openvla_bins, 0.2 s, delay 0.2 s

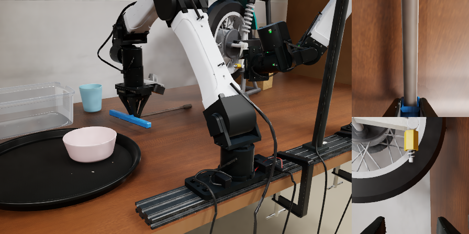R 209 -163 1025, -38 -10 92, 5 99 13, 40. L -120 -7 963, 0 95 31, 72 21 -66, 15. Camera 329, -1 -95 -31

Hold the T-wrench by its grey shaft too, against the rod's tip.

128 128 128 128 128 128 107 128 129 128 128 128 127 0
